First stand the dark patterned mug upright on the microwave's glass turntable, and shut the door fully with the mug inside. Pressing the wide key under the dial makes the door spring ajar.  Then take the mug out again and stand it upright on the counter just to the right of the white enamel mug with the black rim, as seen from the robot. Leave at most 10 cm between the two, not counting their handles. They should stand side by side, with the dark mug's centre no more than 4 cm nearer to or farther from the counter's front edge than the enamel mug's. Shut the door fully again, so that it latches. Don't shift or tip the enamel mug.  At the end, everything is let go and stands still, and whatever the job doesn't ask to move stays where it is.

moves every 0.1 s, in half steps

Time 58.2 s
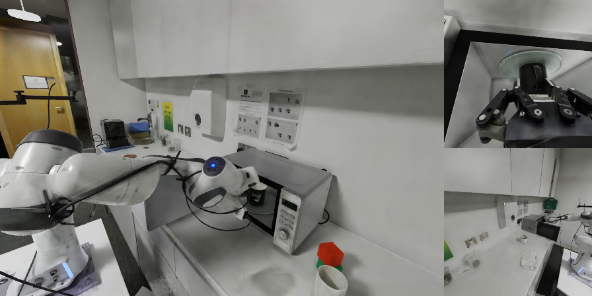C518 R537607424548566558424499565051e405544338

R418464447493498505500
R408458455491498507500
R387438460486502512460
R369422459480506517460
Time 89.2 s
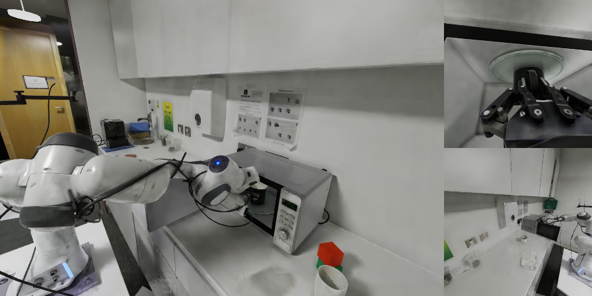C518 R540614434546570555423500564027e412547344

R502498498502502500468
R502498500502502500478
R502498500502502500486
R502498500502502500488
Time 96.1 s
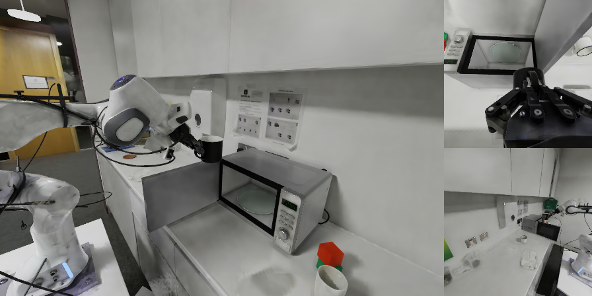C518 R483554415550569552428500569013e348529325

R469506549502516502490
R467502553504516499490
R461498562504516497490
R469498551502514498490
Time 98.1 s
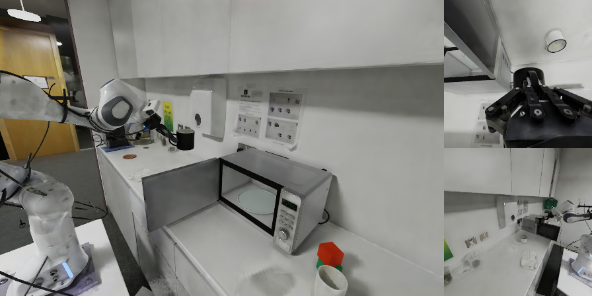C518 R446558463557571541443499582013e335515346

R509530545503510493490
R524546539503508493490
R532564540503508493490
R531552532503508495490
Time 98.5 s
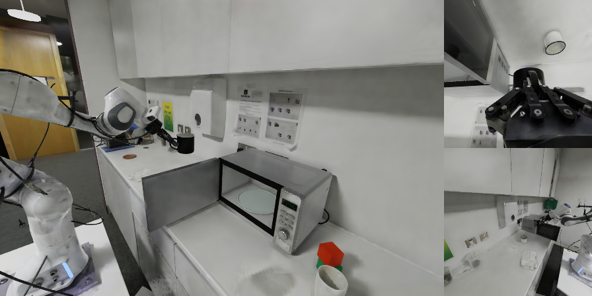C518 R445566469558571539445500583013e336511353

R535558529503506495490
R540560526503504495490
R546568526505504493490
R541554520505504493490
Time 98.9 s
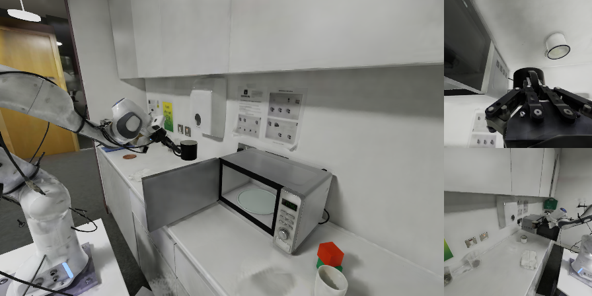C518 R449576472559571538446500584013e339507362

R540560522503502495490
R540564524503502495490
R543572528505502495490
R536558523506502497490
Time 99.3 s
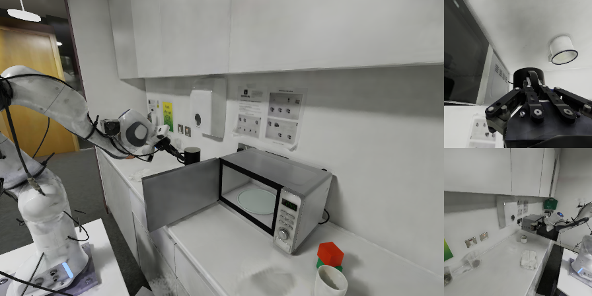C518 R453587474560571537446501584013e343504373

R538562527
R541562530
R548566535506500497490
R543552532506500497490
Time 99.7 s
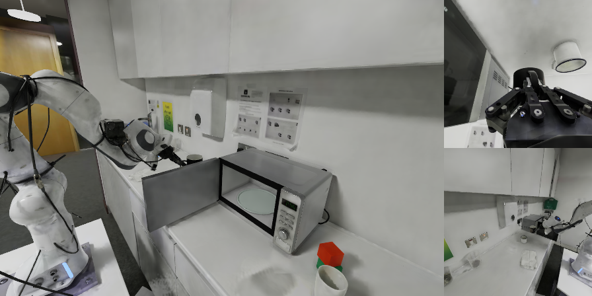C518 R456599476561570536447503584013e349503384

R543554534508500501490
R537534531508500501490
R539542533508500501490
R541554534508498501490
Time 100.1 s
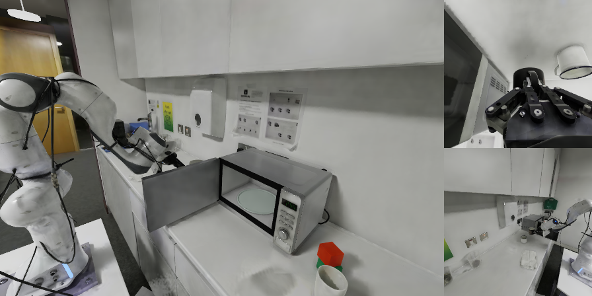C518 R459607479561570537447502584013e359504392

R537546529508498501490
R541554528506500501490
R541554528
R535552529
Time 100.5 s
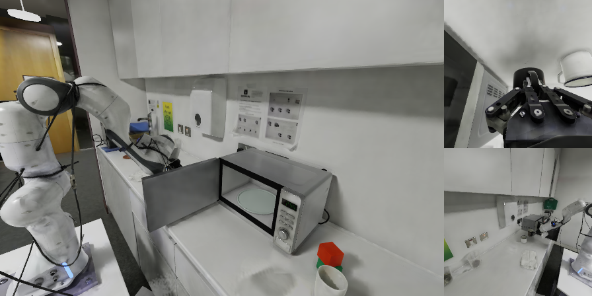C518 R462616481560570538446501584013e369506396

R528548526
R521540521
R518530514
R516522510
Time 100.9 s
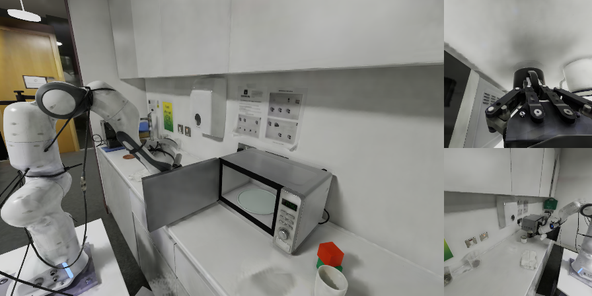C518 R463624483560571538446500584013e375508399

R515516508
R515508506
R513506506
R513508504
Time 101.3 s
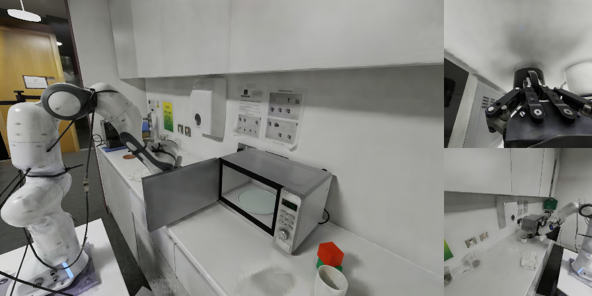C518 R463626483560570538446500584013e377509400

R513510504
R512510502
R512504502
R514500502
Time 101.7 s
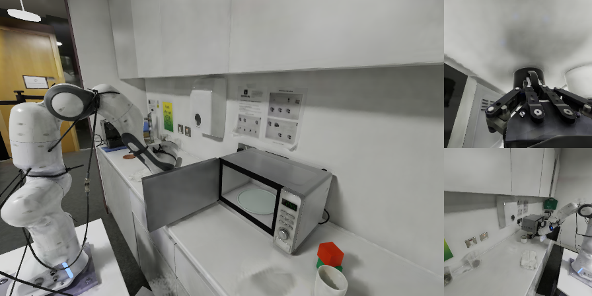C518 R463628483560570538446500584013e378509401

R514496502
R514496502
R512496502
R512494500
R512494500
R512494500
R512494500
R512494500
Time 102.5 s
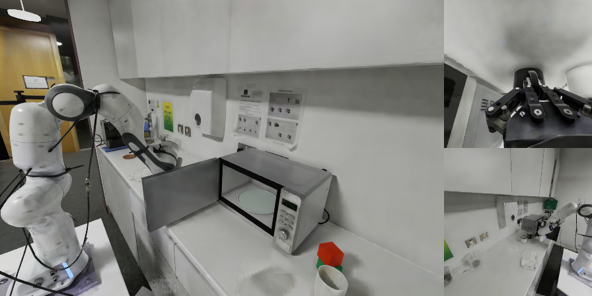C518 R464628484560570538446500584013e378509401

R510496501
R508498501
R504500499
hold
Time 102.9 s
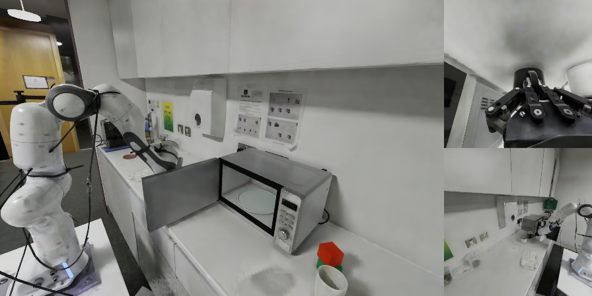C518 R465628484561569539446499584013e379509401

hold
hold
hold
hold
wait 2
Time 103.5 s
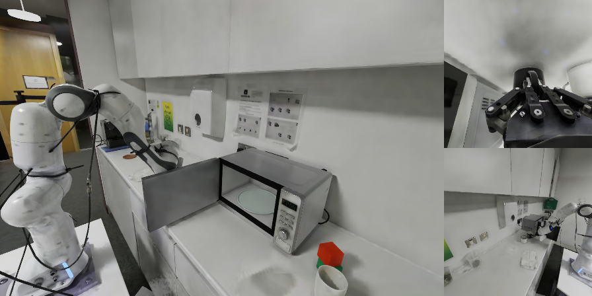C518 R465628483561569539446500584013e379509401

hold
hold
hold
hold
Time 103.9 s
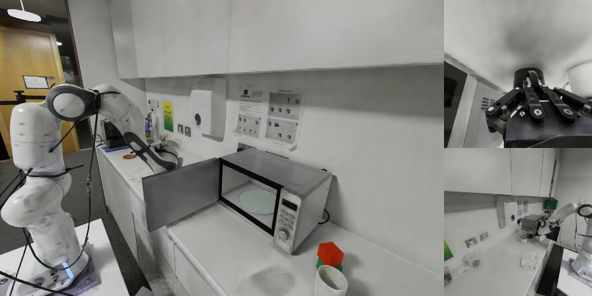C518 R465628484561569539446500584013e379509401

hold
hold
hold
R500500500500500500538
R500500500500500500538
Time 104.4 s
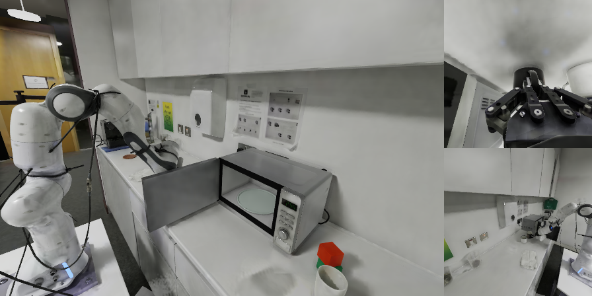C518 R465627484561569539446500584018e379509401

R500500500500500500537
R495504497500500500528
R493508495498500502519
R493510493498500502511
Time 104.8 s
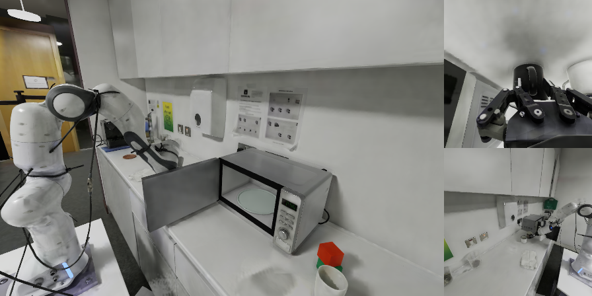C518 R466627484561568540446499584049e379509401

R493510495
R493510495
R493510495
R493510495
R493510495
R493510495
R493510495
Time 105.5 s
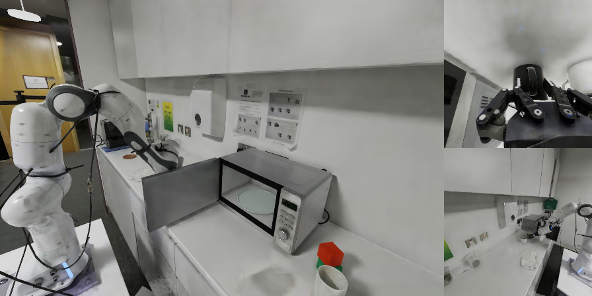C518 R466627484561569540446499584050e379509401

R493508495
R482482486
R471456478
R459426466
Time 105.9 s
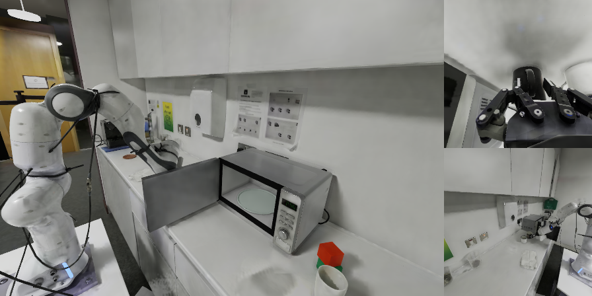C518 R464626484559570540446498584050e377509400

R449400455
R448396437496500499460
R457412438496500499460
R462432433494500501460
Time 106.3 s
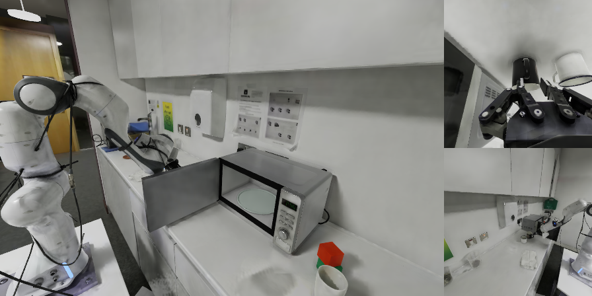C518 R458613480557571540445497583034e365505395

R470448434494502499462
R479464440492502501471
R473452415487500506480
R466438390483498511489
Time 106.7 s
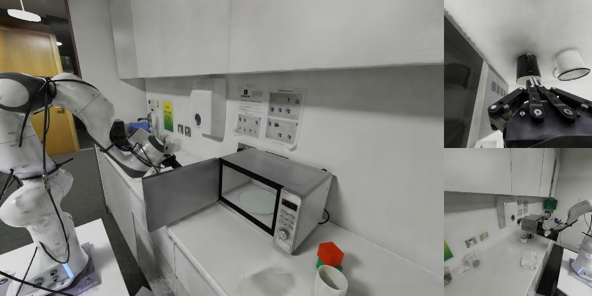C518 R457606474557572540445497584001e356504388

R453422361478494517500e410532246
R445442373481494521500e423534265
R421440360480490531500e421560235
R411470390487488532500e442560280
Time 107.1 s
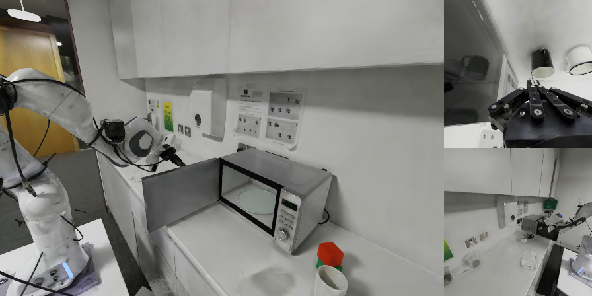C518 R459594460556576532447503585000e347505367

R407464392489486532500
R417456391488486528500
R443456387487490522500
R464456390491492520500
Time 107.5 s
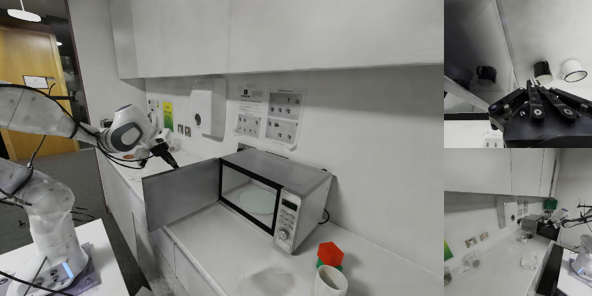C518 R452587444546584530444501583000e340515344

R477468408492494515500
R495482414494494511500
R514490415493496509500
R518498427493498509500
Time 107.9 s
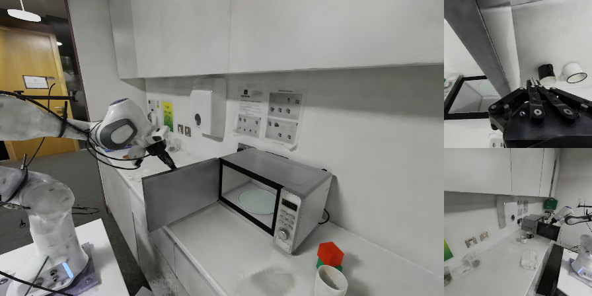C518 R453583433543585531443499582000e336521335

R527500421493500507500
R535502418493500507500
R530502429493500505500
R537504422493500505500
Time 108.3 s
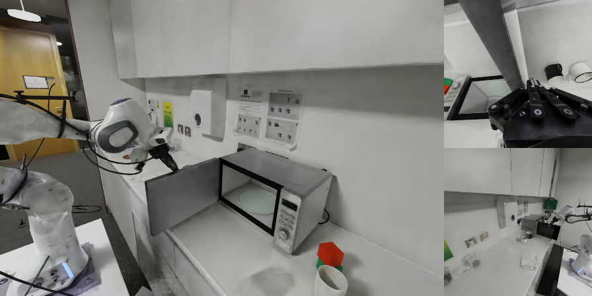C518 R458583423542585531443498582000e336523333

R543506419493500505500
R538506426493500505500
R547504422493500505500
R553504421491500505500
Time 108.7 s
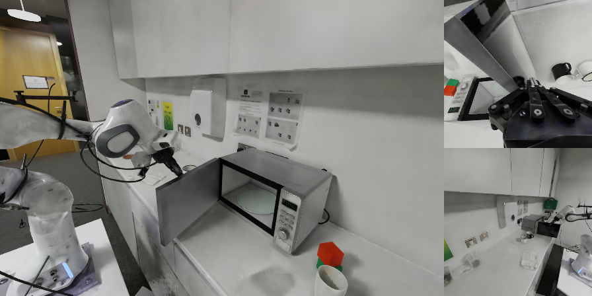C518 R465583414542585531444497583000e337523332

R559504421490500503500
R568506423490498503500
R575506430491498505500
R574504443491496505500
